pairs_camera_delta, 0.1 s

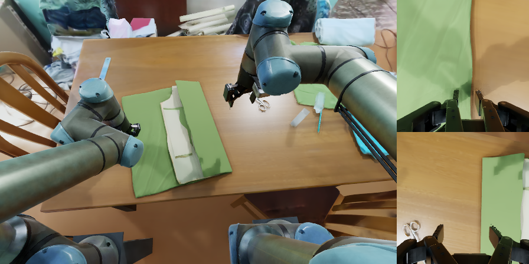R 149 -104 682, -3 46 89, -96 23 -16, 75. L -285 31 791, -4 46 89, -96 22 -15, 28. Camera 749, 3 -45 -89

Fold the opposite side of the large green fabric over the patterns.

R: position x=+49 y=-4 z=-11 rotation rx=+0.0 ry=+0.0 rz=+0.0 grip=+12 | L: position x=+0 y=+1 z=+2 rotation rx=+0.1 ry=-0.1 rz=-0.3 grip=-28
